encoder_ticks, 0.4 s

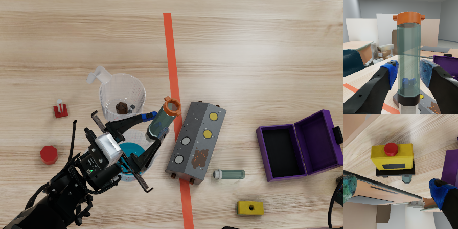R joints 4 85 -79 106 -50 21 -32, 129 -348 84, 41 -26 -87, 60 79 5, 89. L joints -13 -36 57 55 -17 -22 -75, 265 75 188, 51 -80 32, -84 -54 -1, 27. Camera 1 202 865, 37 -20 -91, -8 -98 18
2088,3019,1145,3253,1478,2284,1683,89,1899,1634,2702,2671,1858,1793,1194,27

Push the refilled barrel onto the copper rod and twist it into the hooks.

2045,2993,1211,3202,1423,2304,1725,90,1899,1634,2702,2671,1858,1793,1194,0
